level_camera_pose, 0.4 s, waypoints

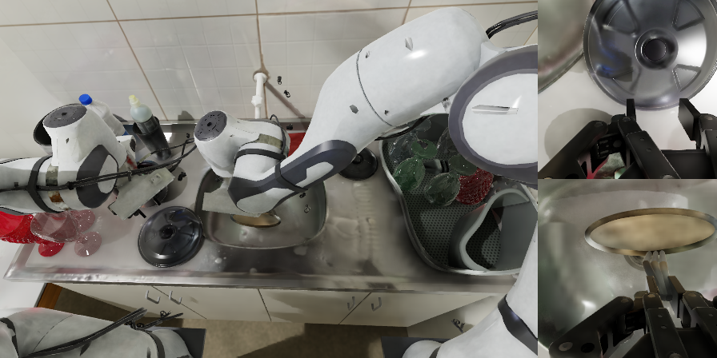R -96 720 411, 10 99 11, -98 8 18, 16. L -364 670 363, 0 100 1, -65 1 -76, 44. Camera 914, -5 83 55, 100 7 0
R476680353510599511402508518016 L409667341500600501435501424044

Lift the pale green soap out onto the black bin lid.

R471696353519598511403517515000 L398667356500600500460500408044
